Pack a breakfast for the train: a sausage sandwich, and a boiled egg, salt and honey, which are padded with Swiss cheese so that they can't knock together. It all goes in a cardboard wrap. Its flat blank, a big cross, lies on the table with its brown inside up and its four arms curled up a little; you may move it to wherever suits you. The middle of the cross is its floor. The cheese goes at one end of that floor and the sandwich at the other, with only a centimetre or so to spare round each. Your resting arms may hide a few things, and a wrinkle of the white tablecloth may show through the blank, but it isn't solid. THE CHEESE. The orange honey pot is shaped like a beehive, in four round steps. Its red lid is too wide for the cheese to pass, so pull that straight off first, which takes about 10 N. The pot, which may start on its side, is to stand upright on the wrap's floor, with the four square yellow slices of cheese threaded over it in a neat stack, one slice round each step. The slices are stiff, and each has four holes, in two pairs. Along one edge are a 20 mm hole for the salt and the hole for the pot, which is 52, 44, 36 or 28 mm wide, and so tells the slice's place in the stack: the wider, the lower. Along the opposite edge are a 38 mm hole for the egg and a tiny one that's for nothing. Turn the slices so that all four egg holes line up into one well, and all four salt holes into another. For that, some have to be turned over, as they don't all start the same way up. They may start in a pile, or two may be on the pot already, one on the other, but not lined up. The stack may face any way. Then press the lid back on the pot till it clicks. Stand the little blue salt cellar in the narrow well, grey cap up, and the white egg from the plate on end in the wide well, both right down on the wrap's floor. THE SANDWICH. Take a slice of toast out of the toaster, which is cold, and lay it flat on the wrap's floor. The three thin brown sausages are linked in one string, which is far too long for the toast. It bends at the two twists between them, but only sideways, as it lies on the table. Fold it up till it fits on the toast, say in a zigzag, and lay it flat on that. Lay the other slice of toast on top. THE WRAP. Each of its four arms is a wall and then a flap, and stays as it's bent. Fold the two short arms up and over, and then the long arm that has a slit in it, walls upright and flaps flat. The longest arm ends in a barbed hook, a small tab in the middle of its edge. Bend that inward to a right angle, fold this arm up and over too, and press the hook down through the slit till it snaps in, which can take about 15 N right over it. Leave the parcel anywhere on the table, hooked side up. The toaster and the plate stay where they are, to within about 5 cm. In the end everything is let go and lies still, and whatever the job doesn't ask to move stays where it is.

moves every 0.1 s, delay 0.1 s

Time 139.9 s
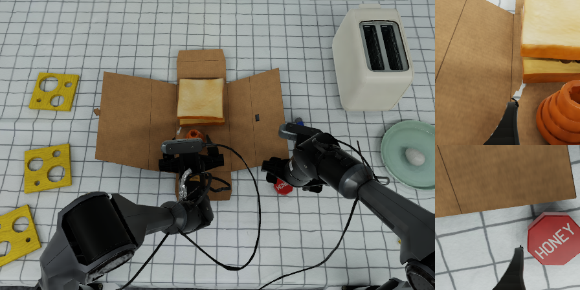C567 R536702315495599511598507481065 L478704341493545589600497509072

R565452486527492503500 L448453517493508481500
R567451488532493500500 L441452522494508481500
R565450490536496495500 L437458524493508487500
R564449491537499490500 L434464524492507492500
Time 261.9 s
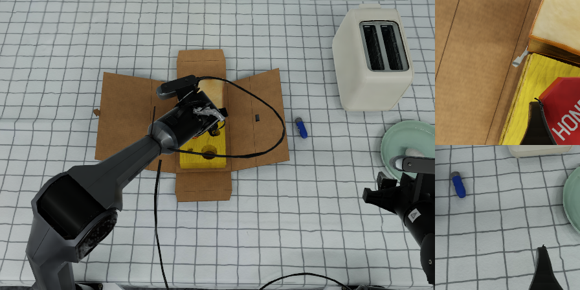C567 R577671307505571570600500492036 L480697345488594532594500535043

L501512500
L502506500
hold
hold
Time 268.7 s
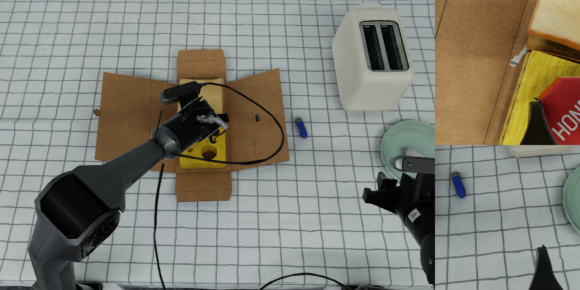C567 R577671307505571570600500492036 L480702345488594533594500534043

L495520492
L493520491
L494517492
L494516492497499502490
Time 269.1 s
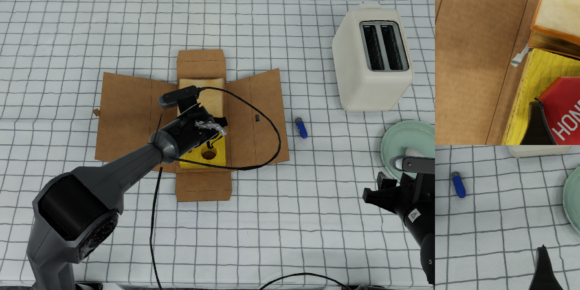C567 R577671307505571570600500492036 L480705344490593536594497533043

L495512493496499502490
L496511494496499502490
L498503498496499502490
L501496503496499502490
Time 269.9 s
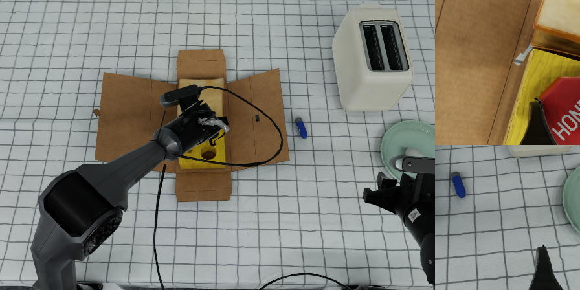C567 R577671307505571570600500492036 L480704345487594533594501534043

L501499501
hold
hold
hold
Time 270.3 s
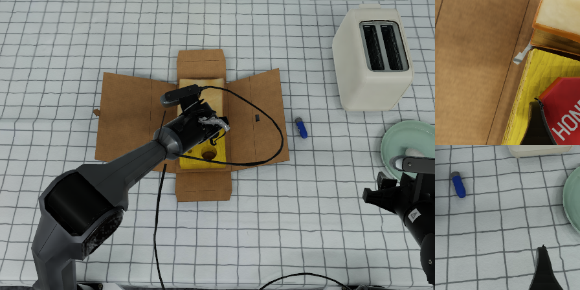C567 R577671307505571570600500492036 L480704344487594532594501534043

R500500500500500500522 L501500501500500500520
R500500500500500500522 L501500501500500500520
R500500500500500500511 L500500501500500500517
hold
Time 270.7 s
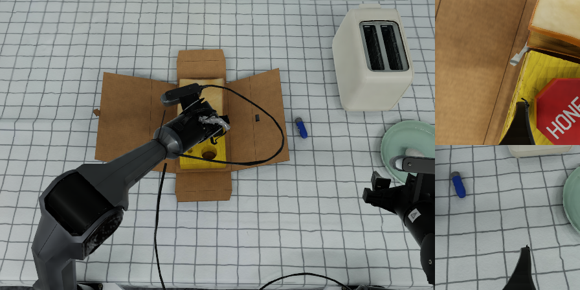C567 R577671307505571570600500492057 L481703345488594533594500534061

L498502499
L499502499
L499502499
R508505503496511509500 L498488498
R516511506492522517500 L497475497
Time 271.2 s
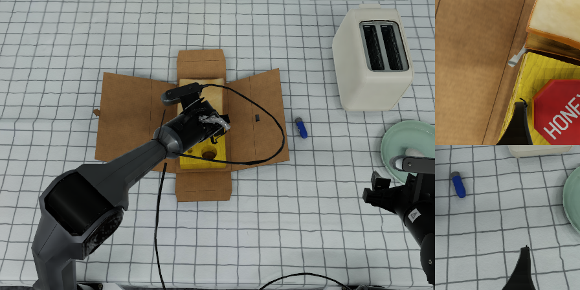C567 R578671307506571570600501491057 L481703345488594533594500534062

R525518510487536529500 L484466489498504501500
R529524512485544536500 L472462481497508500500
R531526513485549541500 L451468468497514499500
R531527514486551542500 L436475458497518499500
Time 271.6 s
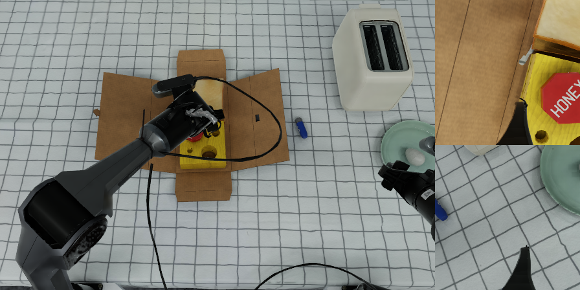C567 R587677311508583555581527447057 L474690341491594532596500527062

R531526514488552543500 L429480452501518497500
R531526514489553543500 L430480454506518495500
R532528515489553543500 L431479455513514495500
R532526516490553543500 L431478456518511497500
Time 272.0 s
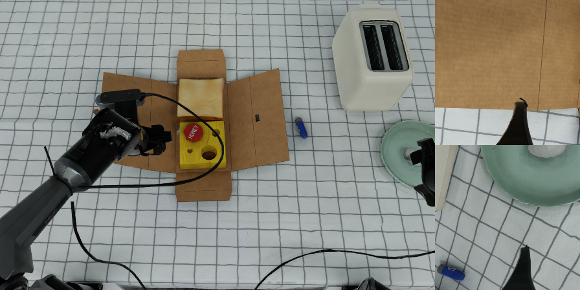C567 R598685316497590543528542413057 L451682327499594535599497511062

R532526516491552543500 L432478457524505501500
R532526517492552544500 L433478458528501504500
R532525517493551544500 L444482465526497506500
R532525517493550544500 L455485473523495508500
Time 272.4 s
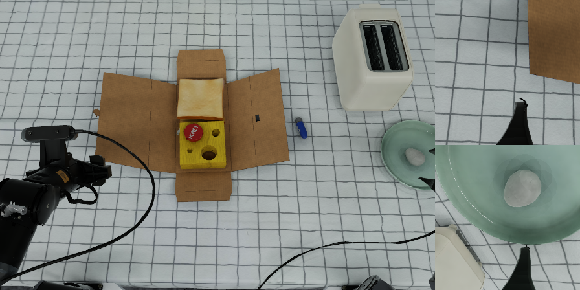C567 R610693321480589541458530414057 L427674312501582558600495506062

R520524517495537534500 L475492486514496506500
R508524516497525524500 L489497495508498503500
R500515511498512513500 L498500500503499500500
R498508506499506507500 L500502501
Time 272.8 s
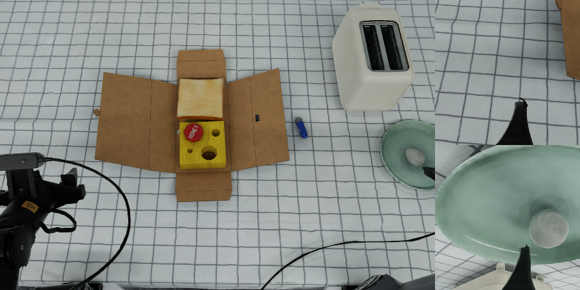C567 R617702326467583546421503439057 L419670307494571570600500509062

R499502503500503503500 L500502501
R499501502501502502500 L500503501
R499501502 L501502501
R498502502 L501502501
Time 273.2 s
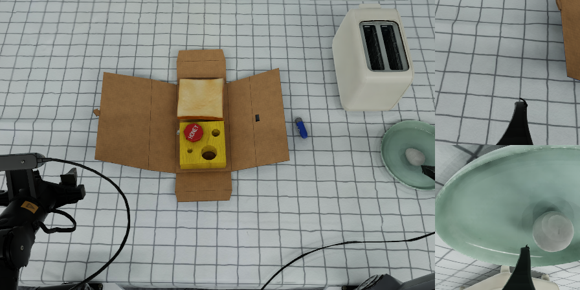C567 R618702327467582546420502440057 L419670307494571570600500509062

R498502501 L501502501
R498502501 L500503501
R497502501 L500503501
R497502501 L500502501
R497502501 L500502501
R498502500 L500503501
R498502500 L501503501
R498502500 L501502501
R497502500 L500502501
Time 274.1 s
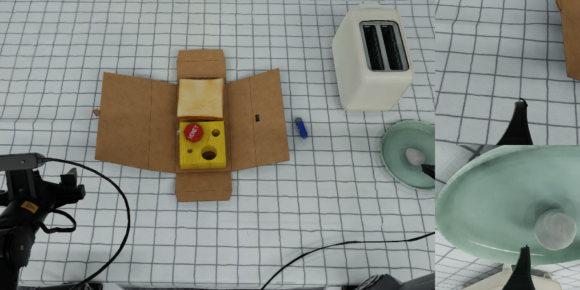C567 R618702327467582547420502441057 L419670307494571570600500509062

R497503500 L500503501
R498503500 L500503501
R498503499 L501502501
R498502499 L501502501
R498502499 L500502501
R498502500 L500502501
R495512505499504502500 L500502501
R493522510499508502500 L501503501
R493525511499508502500 L501503501
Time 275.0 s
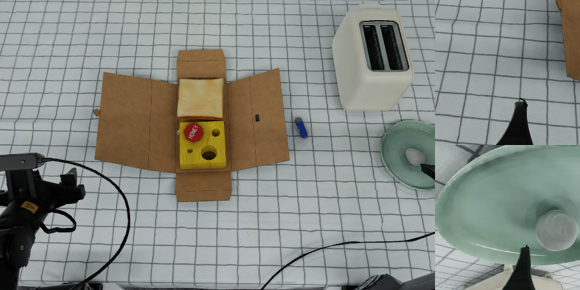C567 R617705328468582548418501443057 L419670307494571570600500509062

R493524511500506501500 L500502501
R493519510500503501500 L500502501
R493517509 L500503501
R495511505 L500502501
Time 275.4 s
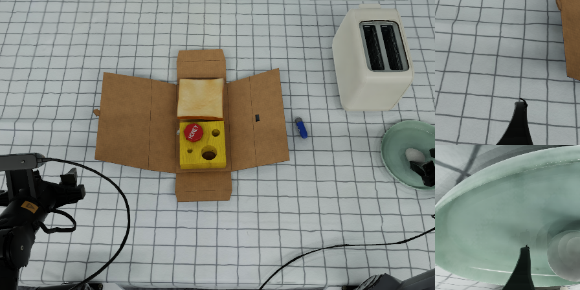C567 R615711332471582550415501448057 L419670307494571570600500509062

R497507502 L500502501
R497504500 L500503501
R497503499 L501503501
R497502499 L501502501
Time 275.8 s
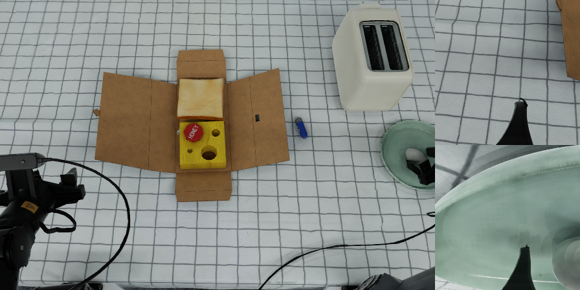C567 R615713333471582550415501448057 L419670307494571570600500509062

R497502499 L501503501
R498502499 L500503501
R498502499 L500502501
R498502499 L500502501
R498502499 L500503501
R498502499 L500503501
R498502499 L501503501
R498502499 L501502501
R498501499 L500502501
L500502501
L500502501
L501503501
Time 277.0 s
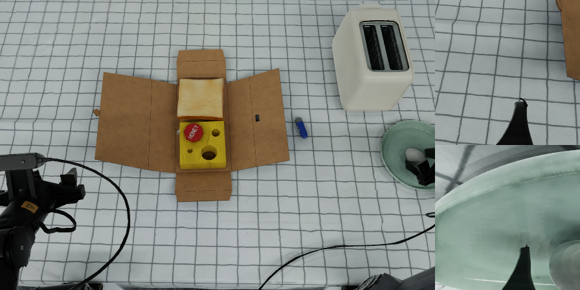C567 R615713332470582549415500448057 L419670307494571570600500509062

R500500500500500500460 L501502501
R500500500500500500460 L500503501
R500500500500500500460 L500502501
R500500500500500500465 L500502501
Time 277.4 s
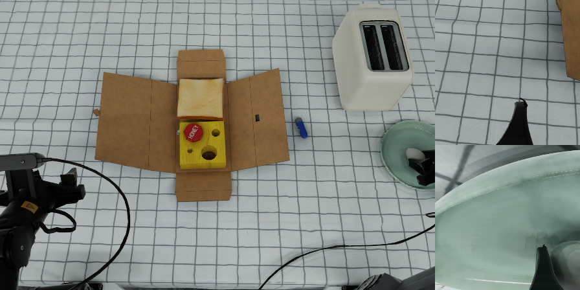C567 R615713332470582549415500448035 L419670307494571570600500509062

R500500500500500500465 L500503501
R500500500500500500465 L500503501
R500486500 L500502501
R500472500 L501502501
R499460500 L501503501
R500454500 L501503501
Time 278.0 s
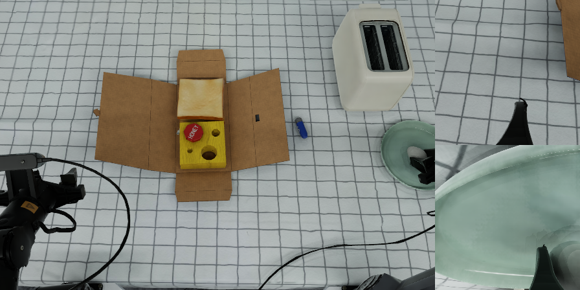C567 R614709333470581550414500449035 L419670307494571570600500509062

R500467499 L500502501
R499481498 L500502501
R500491498 L500503501
R500494499 L500502501
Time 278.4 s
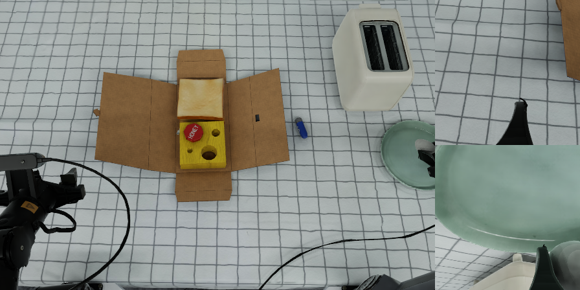C567 R614701333470581550414500448035 L419670307494571570600500509062

R501494499 L500502501
R501494499 L500502501
R501494499 L501502501
R501494499 L501503501
R501494499 L501503501
R501494499 L500503501
R500495500 L500502501
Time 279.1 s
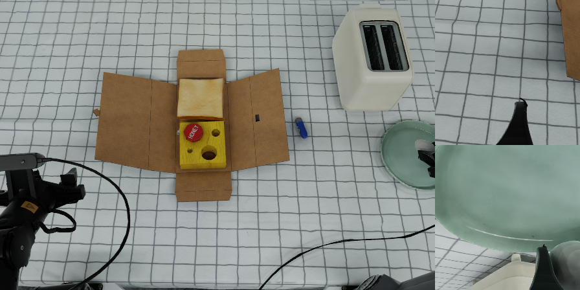C567 R614700332470581549415500448035 L419670307494571570600500509062

R500497500 L500502501
L500503501
L500503501
L500502501
R487496500500491490490 L501502501
R475493500499482480490 L501503501
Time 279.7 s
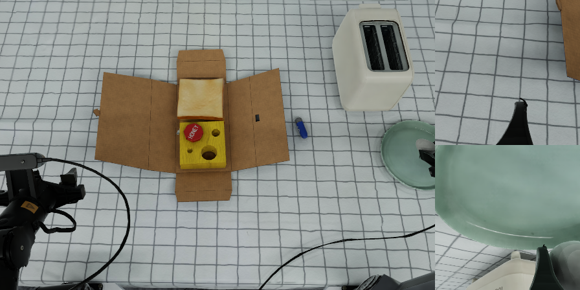C567 R614699333470582549415501447035 L419670307494571571600500509062

R457490500500469466490 L500503501
R448490499502461458490 L500502501
R444490500507454454490 L500502501
R444489501510451455490 L501503501
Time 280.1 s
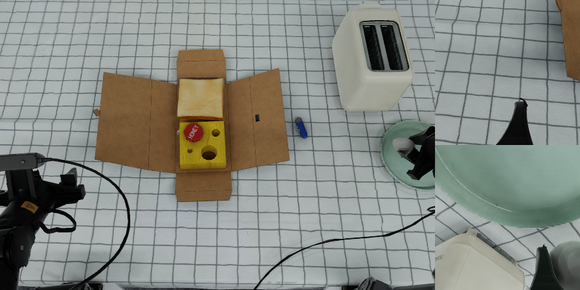C567 R598695332484590541444526421035 L419670307494571571600500509062

R443489502514449457490 L500503501
R442489504517447459490 L500502501
R439489505520446462490 L500502501
R436489506522444465490 L501503501
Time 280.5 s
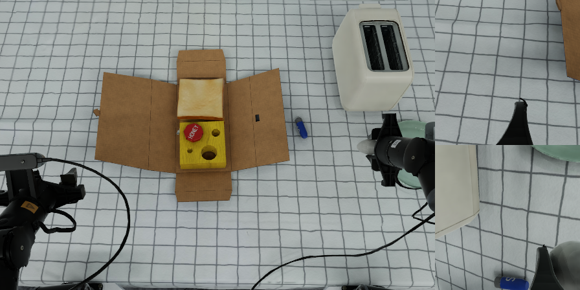C567 R575691332500586551523549416035 L419670307494571571600500509062

R431490506524443468490 L501503501
R427490506525442471490 L500502501
R420491505526441474490 L500502501
R414492504526439477490 L500503501
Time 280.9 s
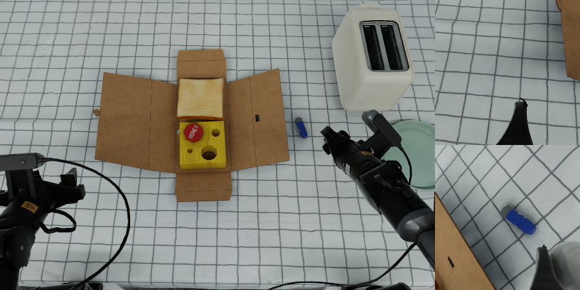C567 R553689333489573567581546463035 L419670307494571571600500509062

R407495502525437480490 L501503501
R403501499523436481490 L500502501
R401504497522437483490 L500502501
R400503498522437486490 L500502501
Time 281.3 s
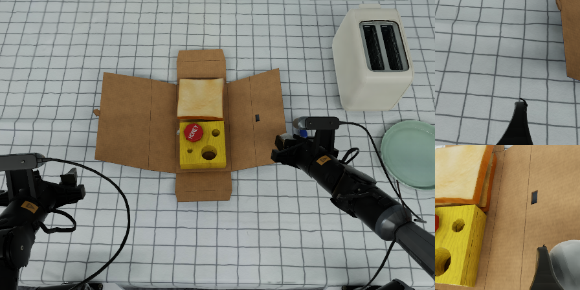C567 R524688334457563565590526535035 L419670307494571571600500509062

R402504498520438490490 L501502501
R405507494519437490490 L500503501
R426514492514450493490 L500503501
R447519491509463496490 L500502501
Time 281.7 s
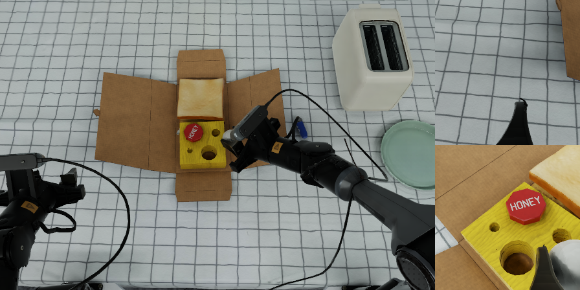C567 R494690335429559539550503586035 L419670307494571571600500509062

R472515492504479498490 L501502501
R486508494502489500490 L501503501
R494503495501495501490 L500503501
R495501496500497501490 L500502501
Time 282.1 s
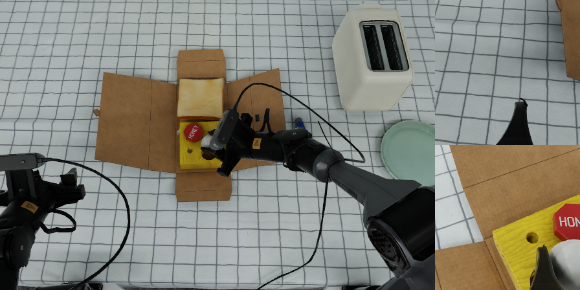C567 R488694334425559530536499593035 L419670307494571571600500509062

R496501497 L500502501
R496501497 L501503501
R496501497 L500503501
R496501497 L500502501
R496501497 L500503501
R496501497 L501503501
R496501497 L500502501
R496501497 L500502501
R496501497 L500503501
R496501497 L501503501
R497500497 L501502501
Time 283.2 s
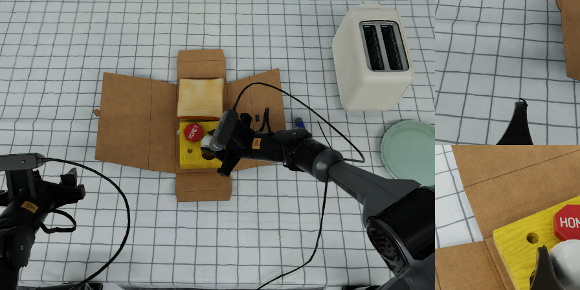C567 R488694334425559529535498594035 L419670307494571571600500509062

R498500498 L500502501
L500502501
L500503501
L501503501
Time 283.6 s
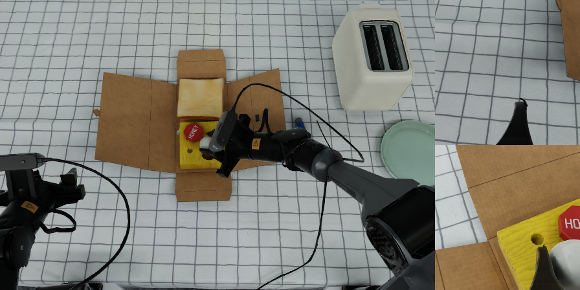C567 R487694333424559528534499594035 L419670307494571571600500509062

R500504500501499501490 L500502501
R501508500502499502490 L500502501
R501510500 L500503501
R502512498499500501490 L501503501
R503511499 L500502501
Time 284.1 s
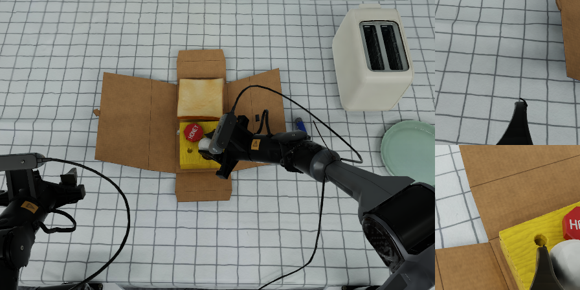C567 R486697333423557528533498595035 L419670307494571571600500509062

R503511499498501499490 L500502501
R503511499 L500503501
R503512499 L501503501
R503514499 L500502501
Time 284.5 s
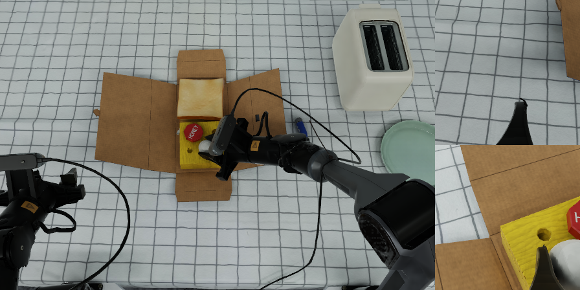C567 R486699333423557527533499595035 L419670307494571571600500509062

R502516499 L500502501
R502512499 L500503501
R502507499 L501503501
R502504499 L501502501
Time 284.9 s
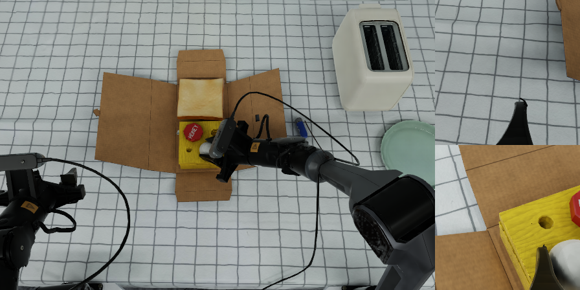C567 R487702333423558528533499594035 L419670307494571571600500509062

R502503498 L500502501
R502503498 L500503501
R502503498 L500503501
R502503498 L500503501
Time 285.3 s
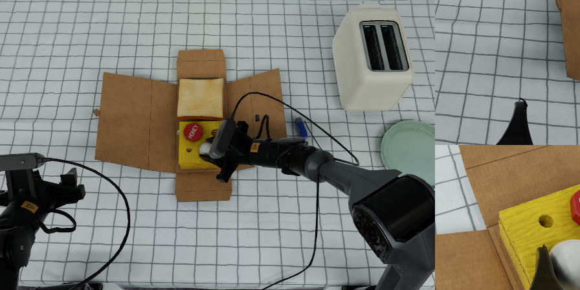C567 R487702333423558528533499594035 L419670307494571571600500509062

R501503498 L500502501
R501502499 L501502501
R501501499 L501503501
L500503501
L500503501
L500502501
R501501499 L500502501
L500502501
L500503501
L501503501
L501502501
L501502501
